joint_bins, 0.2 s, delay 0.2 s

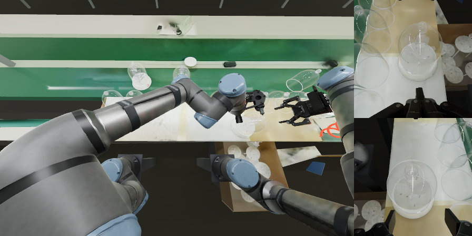R joints -129 -90 -108 -94 114 -134, 280 -556 207, 0 53 -85, 100 0 0, 76. L joints -137 -105 -101 -40 69 38, 278 -334 213, 0 -53 -85, -100 0 1, 0. Camera 71 -1 755, 33 0 -94, 0 -100 1

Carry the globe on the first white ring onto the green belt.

127 127 128 128 128 127 219 127 127 128 129 128 127 0
